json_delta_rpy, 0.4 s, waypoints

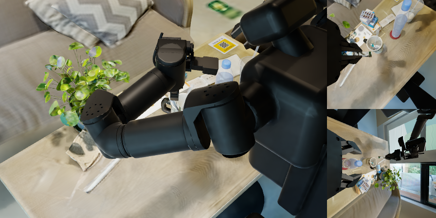R 358 -290 292, 18 85 -50, 98 -20 0, 64. L 358 23 234, 9 -10 -99, -67 73 -13, 12. Camera -334 710 1164, 51 -47 -71, -68 -73 0

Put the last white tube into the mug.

{"right": {"position": {"x": 0.0, "y": -0.1, "z": -0.1}, "grip": 0.61}, "left": {"position": {"x": 16.6, "y": -61.3, "z": 2.6}, "rotation": {"roll": 9.8, "pitch": -2.5, "yaw": -10.7}, "grip": 0.00}}
